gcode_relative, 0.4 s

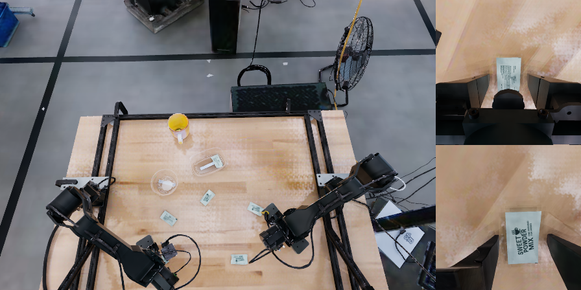R -128 -254 13, 1 -2 -100, 79 62 -1, 48. L -235 193 12, -1 1 -100, 85 53 0, 51. Camera -211 -28 996, 40 0 -91, -2 -100 -1

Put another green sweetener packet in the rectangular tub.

T1 G91 G1 X1.1 Y0.2 Z-1.2 A0.3 B0.1 C0.1 S38.0
T2 G91 G1 X0.2 Y0.3 Z0.0 A-0.6 B0.1 C-0.4 S41.9
